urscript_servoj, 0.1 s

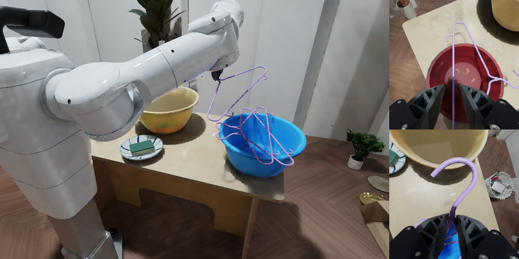R joints 23 -55 -22 -53 34 26 74, 601 -256 348, 27 18 -95, 93 -28 22, 14. L joints 9 -10 -10 -71 -39 49 -56, 470 507 220, 38 -17 -91, -40 -91 0, 23. Camera -286 -516 637, 79 33 -51, 38 -92 0
servoj([0.3982, -0.9534, -0.3759, -0.9169, 0.5866, 0.4577, 1.2992]) # right
rq_move(209) # right
servoj([0.1512, -0.1806, -0.1666, -1.2321, -0.6726, 0.8543, -0.9811]) # left
rq_move(181) # left

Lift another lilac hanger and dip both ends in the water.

servoj([0.4252, -0.9668, -0.3356, -0.9487, 0.6112, 0.5062, 1.2580]) # right
rq_move(255) # right
rq_move(177) # left
